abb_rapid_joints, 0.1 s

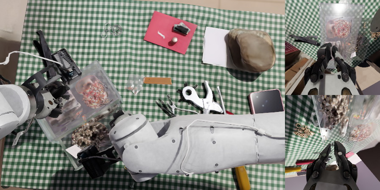R joints -14 -73 -18 -107 -54 -22 66, 287 37 72, 22 19 -96, 77 57 29, 10. L joints 77 -42 -59 -118 46 -10 -65, 342 186 104, 28 -32 -90, -76 -65 -1, 0. Camera 215 -13 941, 17 1 -99, 7 -100 0
T_ROB_R: MoveAbsJ [-13.9,-72.9,-18.3,-106.8,-53.8,-22.0,66.4], vmax, fine, tool0;
T_ROB_R: g_MoveTo 9.9;
T_ROB_L: MoveAbsJ [76.9,-41.6,-58.8,-118.1,46.3,-9.7,-64.9], vmax, fine, tool0;
T_ROB_L: g_MoveTo 0.0;

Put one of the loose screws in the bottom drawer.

T_ROB_R: MoveAbsJ [-15.2,-77.3,-18.2,-100.9,-54.9,-22.2,65.1], vmax, fine, tool0;
T_ROB_R: g_MoveTo 0.0;
T_ROB_L: MoveAbsJ [77.0,-41.5,-58.7,-117.9,46.2,-9.8,-65.2], vmax, fine, tool0;
